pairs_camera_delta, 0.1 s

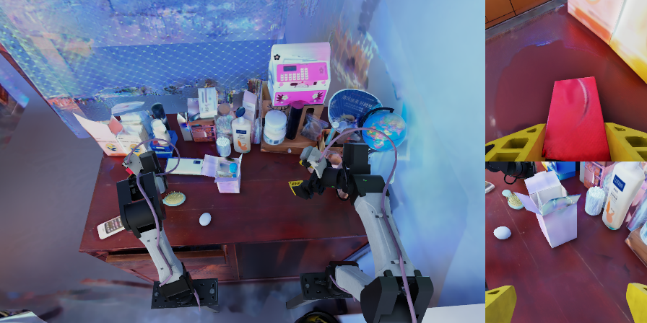R 169 37 834, -74 -8 66, 49 -74 45, 79. L -423 44 1094, -70 -11 71, 55 -72 42, 40. Camera 974, -1 -51 -86

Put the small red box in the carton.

R: grip=+1 | L: position x=+1 y=-2 z=-2 rotation rx=-0.5 ry=+0.7 rz=+0.1 grip=-40
